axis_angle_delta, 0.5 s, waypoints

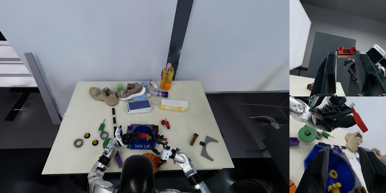R 260 -59 195, 36 93 -3, 75 -27 61, 36. L 289 22 230, 11 -80 59, -98 1 19, 21. Camera -84 -17 987, 66 2 -75, 7 -100 3

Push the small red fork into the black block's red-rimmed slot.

right position: 0.5 0.3 2.8; rotation: -0.35 -0.90 -0.25 37.0; gripper: 3.1
left position: 0.0 0.0 0.0; rotation: 0.21 -0.68 0.71 0.1; gripper: 0.0
